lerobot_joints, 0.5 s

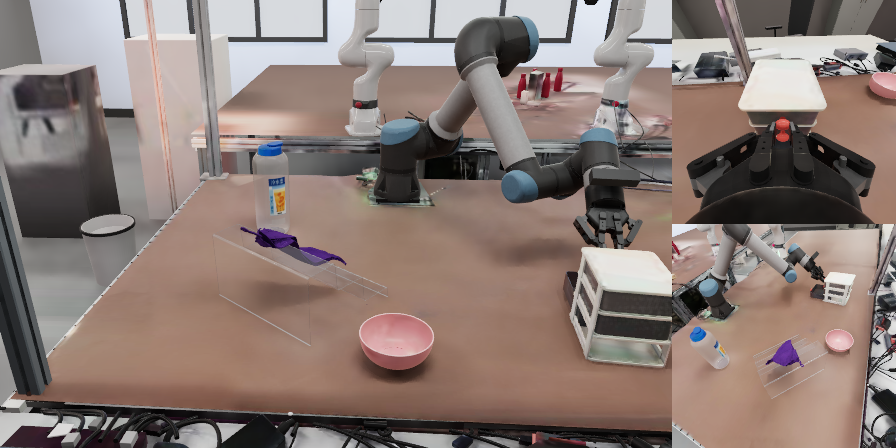R joints -151 -50 98 -184 -118 24, 659 388 131, 78 -10 -61, -13 -99 0, 19. Camera 1681 -124 632, -92 -4 -40, -4 100 0
{"j1.pos": -150.9, "j2.pos": -49.8, "j3.pos": 97.6, "j4.pos": -184.0, "j5.pos": -118.0, "j6.pos": 24.5, "grip.pos": 23}

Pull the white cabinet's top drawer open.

{"j1.pos": -148.9, "j2.pos": -51.9, "j3.pos": 101.9, "j4.pos": -185.2, "j5.pos": -119.5, "j6.pos": 26.1, "grip.pos": 0}
